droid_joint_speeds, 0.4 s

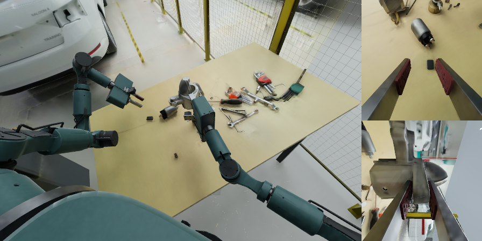R joints 154 -116 3 49 -56 -33 -165, 594 235 222, 70 71 -1, 1 0 100, 19. L joints -132 -70 66 -92 -50 116 70, 584 528 110, 24 -55 -80, -91 -41 0, 35. Base. Head 29 56. Camera 249 29 650, 46 38 -80, 45 -88 -16

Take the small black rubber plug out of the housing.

[0.20, 0.02, -0.26, 0.16, 0.36, -0.21, -0.02, 1.00, 0.00, 0.00, 0.00, 0.00, 0.00, 0.00, 0.00, 0.61, 0.000, 0.000, 0.000, 0.00, 0.00]
